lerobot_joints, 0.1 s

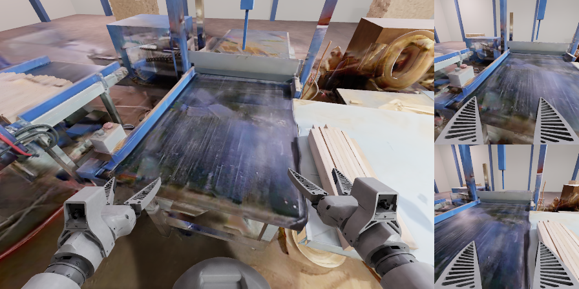R joints -127 4 8 -164 6 -16 7, 362 -253 214, 94 2 -33, 1 -100 -2, 119. L joints 128 -3 -8 -164 -5 17 -7, 350 253 194, 93 -2 -38, -2 -100 0, 119. Base. Head 0 44. Camera 64 22 623, 71 -1 -70, -1 -100 0
{"right_j1.pos": -126.9, "right_j2.pos": 3.8, "right_j3.pos": 8.1, "right_j4.pos": -164.0, "right_j5.pos": 6.0, "right_j6.pos": -16.3, "right_j7.pos": 6.8, "right_grip.pos": 99, "left_j1.pos": 128.4, "left_j2.pos": -3.2, "left_j3.pos": -8.3, "left_j4.pos": -163.6, "left_j5.pos": -5.1, "left_j6.pos": 17.2, "left_j7.pos": -6.9, "left_grip.pos": 99, "forward.pos": 0.0, "left.pos": 0.0, "turn_left.pos": 0.0, "pan.pos": 0.0, "tilt.pos": 44.4}

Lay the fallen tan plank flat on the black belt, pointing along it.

{"right_j1.pos": -126.8, "right_j2.pos": 3.8, "right_j3.pos": 8.1, "right_j4.pos": -164.0, "right_j5.pos": 6.0, "right_j6.pos": -16.3, "right_j7.pos": 6.8, "right_grip.pos": 99, "left_j1.pos": 128.4, "left_j2.pos": -3.2, "left_j3.pos": -8.3, "left_j4.pos": -163.6, "left_j5.pos": -5.1, "left_j6.pos": 17.3, "left_j7.pos": -6.9, "left_grip.pos": 99, "forward.pos": 7.6, "left.pos": 3.2, "turn_left.pos": 1.1, "pan.pos": 0.0, "tilt.pos": 44.4}
